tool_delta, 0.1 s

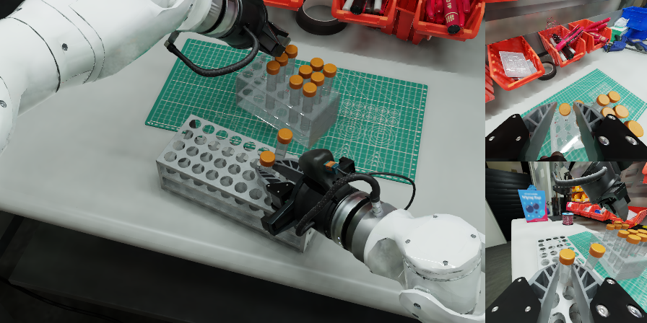R 32 667 478, -62 34 71, 75 0 66, 16. L 52 626 707, 57 68 46, 62 2 -79, 27. Camera 765, 0 80 60, 100 0 0

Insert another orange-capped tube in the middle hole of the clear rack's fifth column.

R500500500500500500493 L500500500500500500499
